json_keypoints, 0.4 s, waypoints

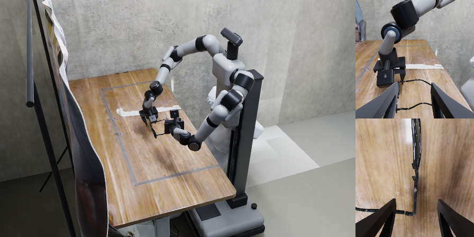R 416 -152 61, -12 -1 -99, 99 0 -12, 49. L 365 69 227, -10 -99 0, -99 10 0, 39. Camera 856 1487 1252, -29 -77 -56, -94 35 0
{"right": {"points": [429.9, -150.5, 180.6, 381.2, -152.2, 65.6, 449.9, -151.8, 57.3]}, "left": {"points": [377.3, 188.2, 226.9, 335.5, 71.9, 226.8, 394.2, 65.7, 226.8]}}

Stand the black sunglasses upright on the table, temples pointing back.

{"right": {"points": [432.0, -152.2, 207.0, 381.9, -153.4, 92.5, 451.4, -153.6, 83.6]}, "left": {"points": [377.4, 188.0, 226.9, 334.8, 71.8, 226.8, 394.8, 65.5, 226.9]}}
